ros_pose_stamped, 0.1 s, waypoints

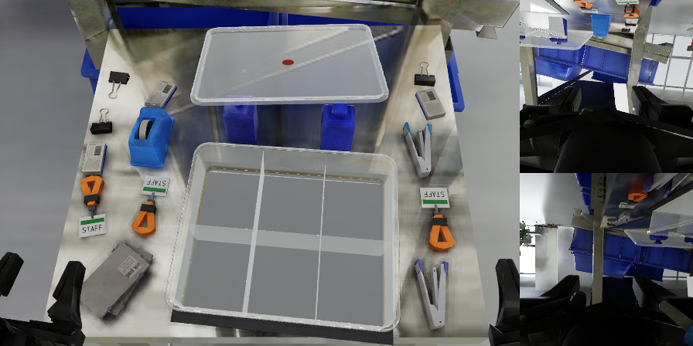R 196 -287 157, 97 8 -23, -10 99 -4, 68. L 188 274 146, 98 -13 -15, 12 99 -7, 65. Camera 7 -14 705, 49 6 -87, 4 -100 -5
right_pose: {position: {x: 0.1963, y: -0.2869, z: 0.1570}, orientation: {x: -0.051, y: 0.782, z: 0.012, w: 0.621}}
right_gripper: {position: 0.0683}
left_pose: {position: {x: 0.1881, y: 0.2737, z: 0.1462}, orientation: {x: 0.023, y: 0.757, z: -0.065, w: 0.650}}
left_gripper: {position: 0.0650}

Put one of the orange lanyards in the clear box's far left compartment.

right_pose: {position: {x: 0.2328, y: -0.2663, z: 0.2253}, orientation: {x: -0.045, y: 0.840, z: 0.044, w: 0.539}}
right_gripper: {position: 0.0611}
left_pose: {position: {x: 0.1875, y: 0.2354, z: 0.1311}, orientation: {x: 0.045, y: 0.840, z: -0.139, w: 0.523}}
left_gripper: {position: 0.0533}
